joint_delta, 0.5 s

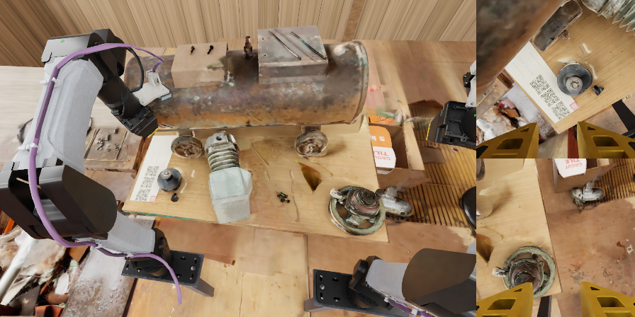R joints -24 77 96 -84 -5 -12, 254 -350 297, 43 -10 -90, -20 -98 1, 29. L joints 12 85 94 -87 4 49, 277 299 243, 21 -3 -98, -59 -80 -11, 23. Camera -90 -20 694, 54 14 -83, 14 -99 -7

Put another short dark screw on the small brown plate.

R500500500500500500499 L325459448559489546499
